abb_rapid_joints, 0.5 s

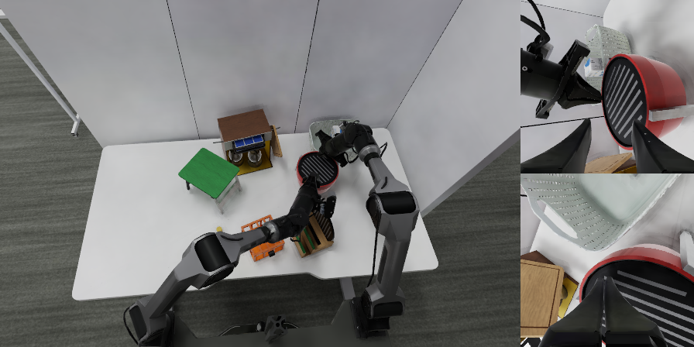R joints 3 123 -103 16 57 45, 506 -233 131, 33 27 -91, -69 -59 -42, 0. L joints -59 131 -99 88 31 -17, 381 -185 158, 80 -43 -41, -40 12 -91, 36. Camera -97 25 1035, 51 -4 -86, -6 -100 0
T_ROB_R: MoveAbsJ [2.7,122.8,-103.5,16.4,56.8,44.7], vmax, fine, tool0;
T_ROB_R: g_MoveTo 0.0;
T_ROB_L: MoveAbsJ [-59.5,131.2,-99.3,87.7,31.4,-17.0], vmax, fine, tool0;
T_ROB_L: g_MoveTo 36.5;

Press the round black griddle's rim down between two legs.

T_ROB_R: MoveAbsJ [2.3,124.3,-102.0,17.6,54.6,42.6], vmax, fine, tool0;
T_ROB_L: g_MoveTo 36.1;
